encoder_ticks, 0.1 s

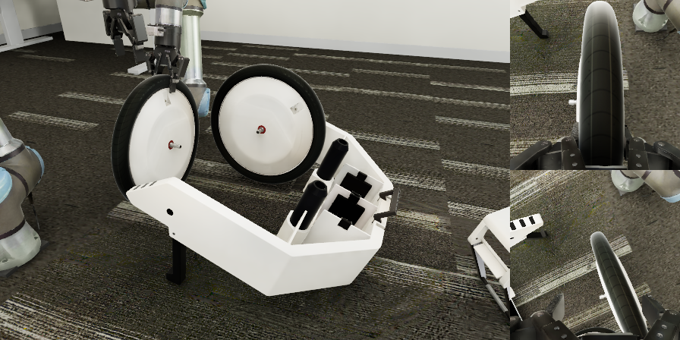R joints 115 -104 79 -67 -90 -40, 272 -108 483, 3 1 -100, -91 42 -2, 87. L joints 24 -110 106 -100 -97 -154, 257 50 362, -2 -27 -96, -100 5 0, 46. Camera 888 -900 707, -30 82 -49, 94 35 0
3355,863,2950,1281,1020,1595,87,2323,794,3255,905,942,301,46

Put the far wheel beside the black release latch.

3391,855,2983,1215,1013,1677,88,2273,868,3126,1112,1021,263,5
